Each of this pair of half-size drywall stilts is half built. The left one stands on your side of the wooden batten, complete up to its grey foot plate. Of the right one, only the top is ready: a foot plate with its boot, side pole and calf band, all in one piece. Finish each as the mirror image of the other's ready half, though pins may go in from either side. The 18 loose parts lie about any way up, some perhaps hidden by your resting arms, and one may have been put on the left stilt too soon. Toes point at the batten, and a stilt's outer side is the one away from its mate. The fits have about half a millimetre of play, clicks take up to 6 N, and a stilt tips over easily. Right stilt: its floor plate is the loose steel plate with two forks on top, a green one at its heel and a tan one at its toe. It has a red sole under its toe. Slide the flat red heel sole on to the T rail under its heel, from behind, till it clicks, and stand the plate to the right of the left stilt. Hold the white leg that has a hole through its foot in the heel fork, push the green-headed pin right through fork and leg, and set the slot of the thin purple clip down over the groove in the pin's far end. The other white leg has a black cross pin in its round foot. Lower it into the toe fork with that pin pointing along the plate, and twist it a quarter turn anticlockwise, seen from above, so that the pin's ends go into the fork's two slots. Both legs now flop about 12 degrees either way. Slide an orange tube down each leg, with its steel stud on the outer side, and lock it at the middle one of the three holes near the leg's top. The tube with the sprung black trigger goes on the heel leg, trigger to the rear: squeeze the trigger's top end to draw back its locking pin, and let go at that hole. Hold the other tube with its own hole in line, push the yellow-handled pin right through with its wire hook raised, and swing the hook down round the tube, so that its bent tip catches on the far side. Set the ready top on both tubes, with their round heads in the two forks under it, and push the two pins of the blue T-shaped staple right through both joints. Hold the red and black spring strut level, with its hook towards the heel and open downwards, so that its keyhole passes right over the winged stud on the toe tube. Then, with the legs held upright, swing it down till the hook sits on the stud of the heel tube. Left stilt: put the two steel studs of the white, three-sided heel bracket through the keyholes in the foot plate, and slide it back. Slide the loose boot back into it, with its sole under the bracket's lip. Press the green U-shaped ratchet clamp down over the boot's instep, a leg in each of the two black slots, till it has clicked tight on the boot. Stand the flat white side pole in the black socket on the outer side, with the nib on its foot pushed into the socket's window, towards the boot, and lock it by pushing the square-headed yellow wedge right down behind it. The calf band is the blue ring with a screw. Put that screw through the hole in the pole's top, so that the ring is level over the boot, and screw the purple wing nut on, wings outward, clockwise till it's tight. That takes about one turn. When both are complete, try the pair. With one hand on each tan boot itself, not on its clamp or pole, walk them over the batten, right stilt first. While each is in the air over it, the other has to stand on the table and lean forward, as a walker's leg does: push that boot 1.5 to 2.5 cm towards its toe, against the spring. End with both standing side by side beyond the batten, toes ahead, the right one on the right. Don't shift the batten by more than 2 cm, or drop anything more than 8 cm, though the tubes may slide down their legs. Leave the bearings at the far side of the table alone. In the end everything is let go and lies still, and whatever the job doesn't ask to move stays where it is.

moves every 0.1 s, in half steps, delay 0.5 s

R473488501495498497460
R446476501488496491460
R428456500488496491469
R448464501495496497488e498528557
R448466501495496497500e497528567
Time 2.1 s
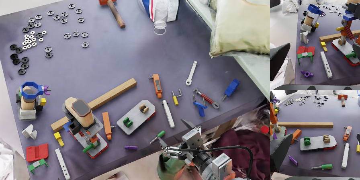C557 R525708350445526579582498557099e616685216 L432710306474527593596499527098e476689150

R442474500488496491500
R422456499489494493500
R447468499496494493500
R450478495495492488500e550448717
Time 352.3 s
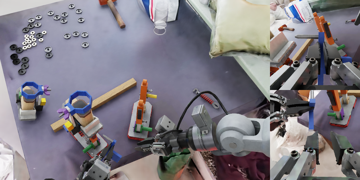C557 R500709332415552508533542585022e644633302 L483708334538523590584533456008e409678191

R495508488472518520500 L500494508469486492493
R495508486472518522500 L498496508467484492493e430418612
R494508484472516522500 L492498508468486496493e431400617
R496510484472516520500 L492500508468486496493
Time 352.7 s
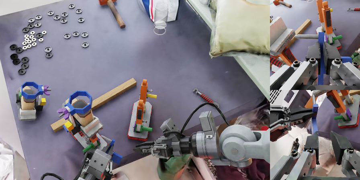C557 R499708330409540510535563570022e644635301 L482709335529544585590516460008e410680197

R493508486472518520500 L489502510466484496493
R493506486472518520500e495538488 L493500511467484494493e488440588
R494506484474516522500e495542486 L491500512468484494493
R494502490474518522500 L489502512468484496493
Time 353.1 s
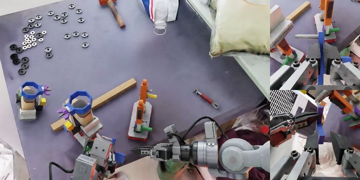C557 R497707328405527516531580551022e643639301 L483709335525563574595499469008e406675213

R498506493485510511500 L493502511480490497493e501466544
R500504494 L490498514e496478516
L495504503
hold
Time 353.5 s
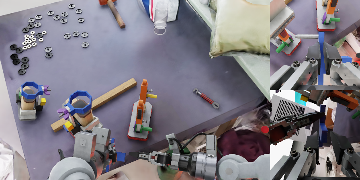C557 R495707326404515523522593530022e642645300 L482710335521579558597488481008e401662231

hold
hold
hold
hold
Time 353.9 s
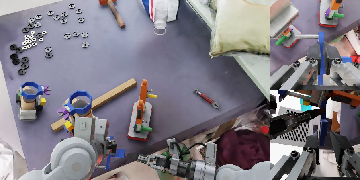C557 R494707325405511528517596521022e641649299 L482711336520585550598484488008e401657239

R486504505498500500500
R475506508496500499500
R478502507
R482500508
R480502507
R480500505
R489500503
R489500503
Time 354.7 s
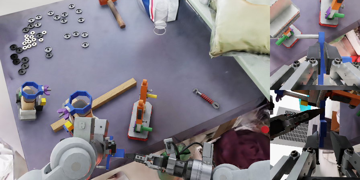C557 R492708325405511528517597519022e639651299 L481711336520585550598484488008e401657239

R486502505
R483500504
R484502504
R489500503498500501479
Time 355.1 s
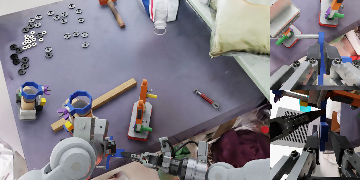C557 R489709326405511528517597519022e638653300 L481711336520585550598484488008e401657239

R496500501498500500479
R498498501500500500487
R498498501500500500490
R498498500500500500490
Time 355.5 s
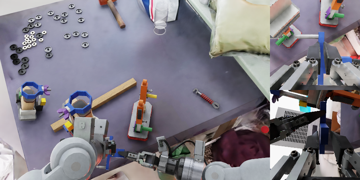C557 R486709327405512528517597519022e636655301 L481711336520585550598484488009e401657239

R498498500500500500490
hold
hold
hold
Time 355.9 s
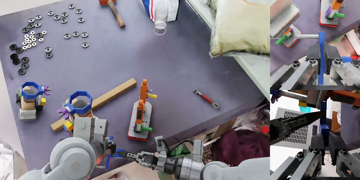C557 R486709327405512528517597518011e636656301 L481711336520585549598484488009e401657239

hold
L500500500500500500514
L500500500500500500512
L500500500500500500510
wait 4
L497482489
L493464478
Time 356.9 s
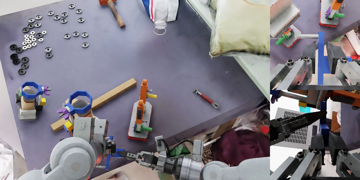C557 R486709327405512528517597518011e636656301 L481711336520585549598484488019e401657239

L490452475e474444489
L492454475e472434489
L493472486
L500492494
L501502496
hold
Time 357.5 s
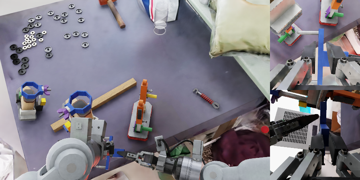C557 R485709327405512528517597518011e636656301 L480707334520585549598483489019e400654238

hold
L474492489510498509540
L445482482521494516540
L450482477519494515532e474466446
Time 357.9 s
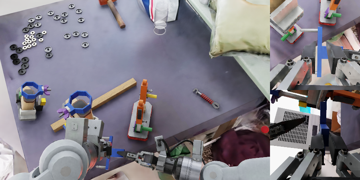C557 R485709327405512528517597518011e636656301 L479702331520584550598484488019e397647237

L455482474517494513513e477460451
L446474478523494516500
L450482477519496515500
L456488478517496515500
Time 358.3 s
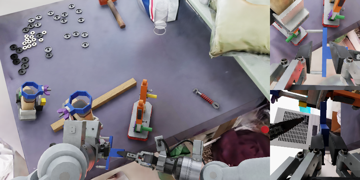C557 R485709327405512528517597518011e636656301 L475700331515582555599489490040e395646234

L442488483521492516500e490482442
L451492483517494513500e492480450
L451504498515496514500
L443512514519494515500
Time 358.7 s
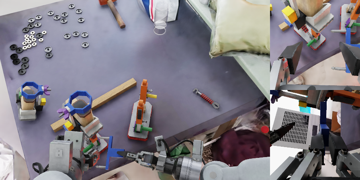C557 R485709327405512528517597518011e636656301 L462696327503574567600502494062e391641221

L441524514517492513500
L447534522512494511500
L452542533510494511500
L448544541510494509500
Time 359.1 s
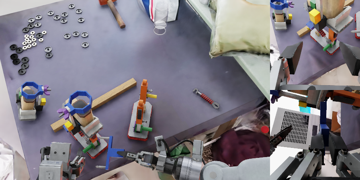C557 R485709327405512528517597518011e636656301 L451693325492563577599513500062e390638210

L466534527505496505500
L464534528507496506500
L463536540510496509500
L450552541508494510500
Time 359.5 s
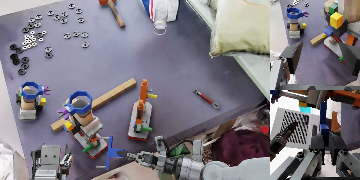C557 R485709327405512528517597518011e636656301 L440696329483552584597522506062e390640207

L466534528505496505500e508526510
L466536527505496505500e508528508
L462536538510496509500
L454546544510496509500
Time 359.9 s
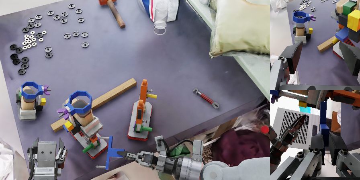C557 R485709327405512528517597518011e636656301 L433702337478545587596526510062e391643209

L464536528505496505500
L462534528506496508500
L462536538510496509500
L452550542508494508500
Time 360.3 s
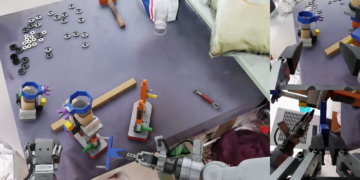C557 R485709327405512528517597518011e636656301 L426709344474539589594530515062e392649213

L464534528504496507500
L464532530504496507500
L461536540508498508500e523538524
L455544546510496509500e528546530
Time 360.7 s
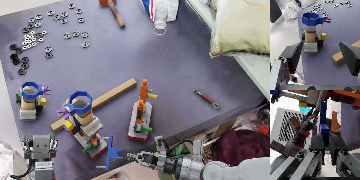C557 R485709327405512528517597518011e636656301 L419715351470531590592533519062e394653218

L460534527505494505500
L466524535503496505500
L464522551505498503500
L460524558505498505500
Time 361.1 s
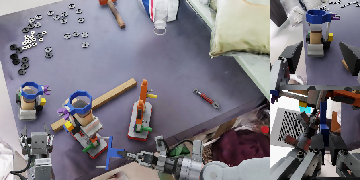C557 R485709327405512528517597518011e636656301 L413722358467524591590537523062e397658224

L464520536503496505500
L471512532
L481510534
L483506535
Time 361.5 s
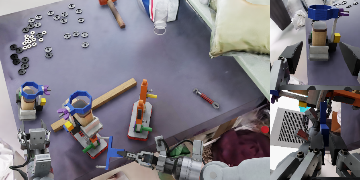C557 R485709327405512528517597518011e636656301 L406728366465519592589538526062e402664229

L482502529
L486502521e512512509
L489502518e511512505
L492506515
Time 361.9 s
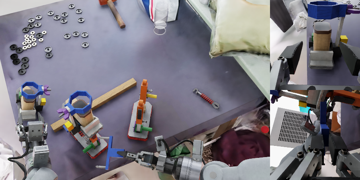C557 R485709327405512528517597518011e636656301 L401731374463517592588540528062e406668236

L493506513
L493504513
L492504515
L495500511
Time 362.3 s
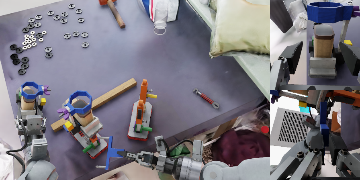C557 R485709327405512528517597518011e636656301 L399732380463516592587539528062e408669239

L497498505
hold
hold
hold
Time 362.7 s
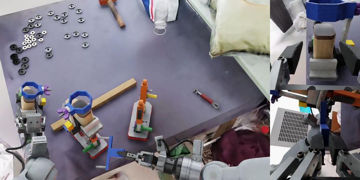C557 R485709327405512528517597518011e636656301 L398733382463517591587540528062e410670241

hold
hold
hold
hold
hold
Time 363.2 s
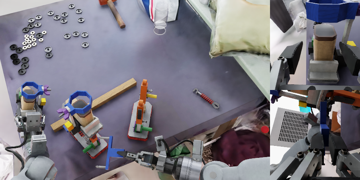C557 R485709327405512528517597518011e636656301 L397733383463517591587540528062e411671242

L499514512
L497524520
L495522513
L485518509
L486512513
L492508516
L492504508
L490502508
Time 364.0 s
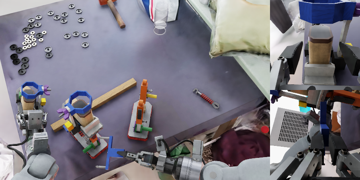C557 R485709327405512528517597518011e636656301 L398735386464516592588539528062e413672245

L491502510
L495502513
L493502513
L492502508
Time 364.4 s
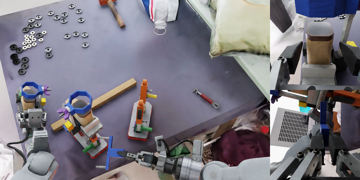C557 R485709327405512528517597518011e636656301 L396737389463517592588540528062e416673248

L493500502501500502466
L496500499500500500466
L500502498500500500476
L500502498500500500488
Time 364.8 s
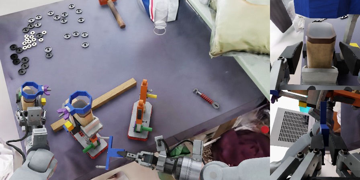C557 R485709327405512528517597518011e636656301 L395738391463517592588540528062e417673250

L500502498500500500488
L500502498500500500488
hold
hold
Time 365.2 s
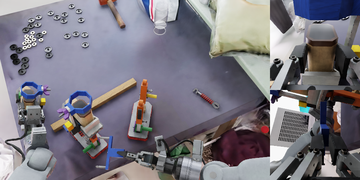C557 R485709327405512528517597518011e636655301 L394737392463516592587540528042e418673250

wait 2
R528500511 L502482499
R556500524 L502462499
R570506532 L501448502
R571508520499500498490 L514430503503506497490
R574508509 L527424501501508494490
R573510504498498500490 L529420499501508494490
R571512506496498499490 L536418503504508493490
R572514510494498499490 L537420501504510493490e473482468
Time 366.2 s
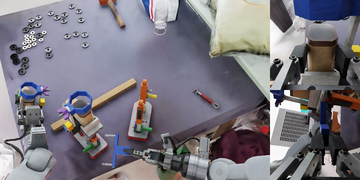C557 R492708330405511528516597518011e639651300 L394735391463517591587540528042e415671248

R571512512 L535420499504510493490e475482467
R549512510497498497490 L521444497503506495490
R539514526494500499490 L525444498501506494490
R539508543495500503490 L528432497501508494490
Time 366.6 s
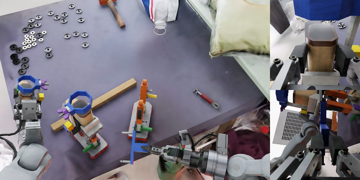C557 R506708332404510526515597517011e644642297 L397722390467519593590537524042e408665243

R549508560495502503490 L529412499504508493490
R534506544 L522438502503506495490
R530506545498502501490 L527442501503506495490
R532504552495502505490 L528436495501508494490
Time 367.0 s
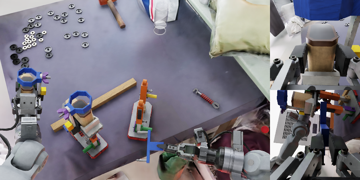C557 R517710334404511524515598514011e647635296 L403711389473519594592533520042e403662238

R540508568497506505490 L530414495503508495490e487486476
R527506546e500514494 L521434499505506497490e494496484
R519506546497504503490e497520495 L525442498503506495490
R518504558495504505490 L524440494501508494490
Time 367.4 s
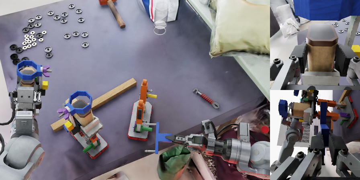C557 R524711342403510524513599510011e647635296 L407700388478520595594529516042e400657234

R523506572497506505490 L528416495504508493490
R518502550 L519436499503506495490
R512502550500504502490 L528442497503506497490
R511502563497504505490 L531438491501506496490
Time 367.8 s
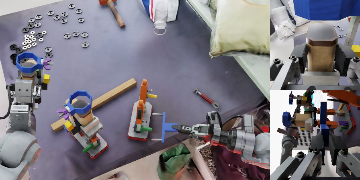C557 R529712351404507526509599507011e646637296 L412689387483520596596525512042e398655231

R514500576499504506490 L537418491503508495490
R512502550 L526438494505506495490e498498491
R511502552500504502490 L532450489503506497490e498504491
R509502562497504505490 L544454482501506494490
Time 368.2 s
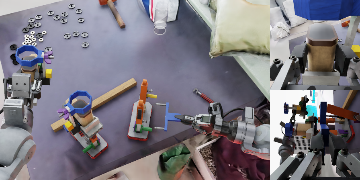C557 R532713362404505528506600504011e645642297 L416679385488521597597521507042e396652229

R512500575499506506490 L557438479504508493490
R511500552 L536452487503506497490
R509500523 L537458485502506499490
R504500507 L547458479503506497490
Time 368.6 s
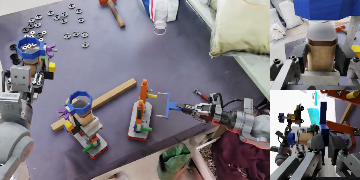C557 R534713373405502530503600502011e641647299 L422668383493521598598518504042e395649227

L564450475503506495490
L546462483503504497490
L544462482502506499490
L551460478503506497490
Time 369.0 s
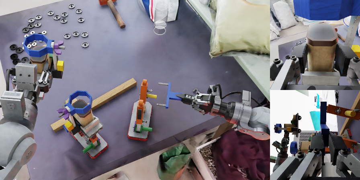C557 R535713383405500532500600501011e638651302 L430661380497521598599514500042e394649226

L565450473503506495490e505508505
L544466482503504497490e503508505
L548466481503506497490
L552464476501506496490
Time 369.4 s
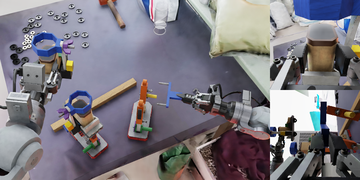C557 R535713383405500532500600501011e638652302 L439656376501521598599511497042e394648226

L567452472503508497490
Re498490510 L546462483505506497490
Re498488510 L546468483503506497490
R500504498 L553464478501504496490
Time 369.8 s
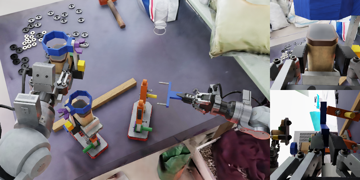C557 R535713383405500532500600501011e638651302 L449650372505521598599508494042e394649227

R502504499 L571454473503508497490
L548466481505506497490e498482514
L546488489503504497490e503490519
L558502492502504499490
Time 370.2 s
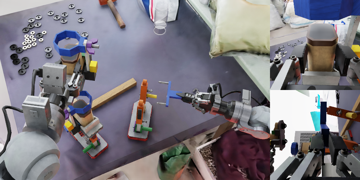C557 R535713383405499532499600501011e637651302 L458645367509520598599505490042e395649229

L577504491501506496490
L564526502
L548544514
L538560520500502500490
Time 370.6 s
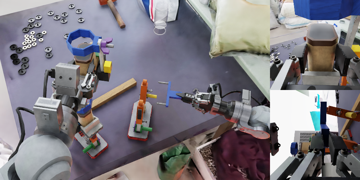C557 R535713383405500532500600501011e637650303 L468640364512519597599503487042e396648233

L521534514
Re498490508 L521536516
Re498490510 L526544521
L533564523
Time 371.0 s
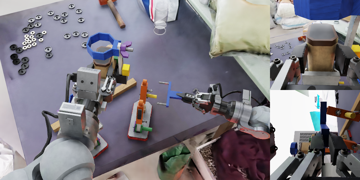C557 R535713383405500532500600501011e637650303 L481644363515518597599501485042e399651240

L518538517
L518536519
L525544523
L535562523e535542517
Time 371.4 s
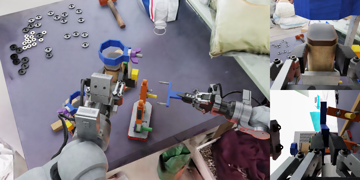C557 R535713384405500532500600501011e637650304 L487653367516518597599501484042e403656244

L521538516e525532508
L516536518
L523544524
L533558523
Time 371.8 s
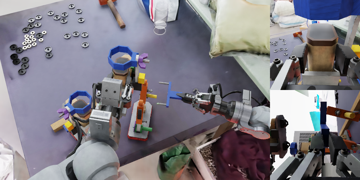C557 R535713383405500532500600501011e637649304 L491663370515518597599501484042e407661247

L521540516
L513528516
Re498492508 L514524516
Re498490510 L517526513e522522503
